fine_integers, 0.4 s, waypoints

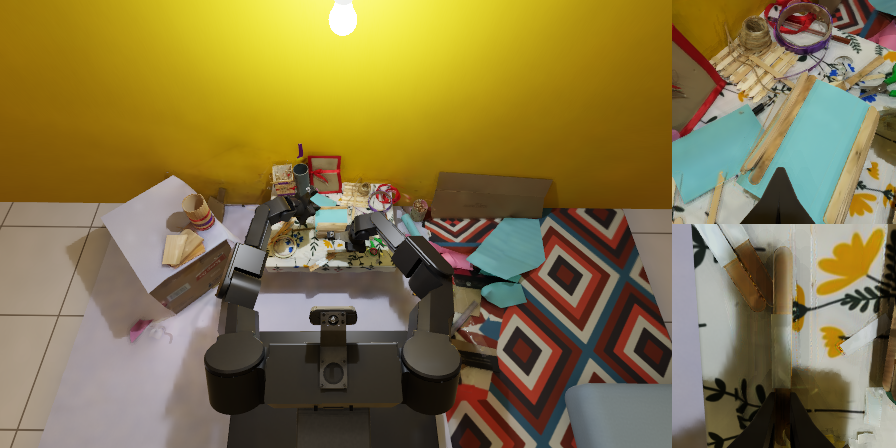R 497 -58 27, -4 22 -97, 100 3 -3, 8. L 613 61 126, 39 -69 -62, -87 -49 0, 0. Camera -115 -2 1321, 49 0 -87, 0 -100 1
49688,-5824,2652,-20552,-21199,-2000,812,61266,6064,12605,21474,-12495,10459,0

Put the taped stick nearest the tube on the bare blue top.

50339,-5651,4306,-20577,-21308,-2458,376,61235,6051,12628,21493,-12481,10472,0
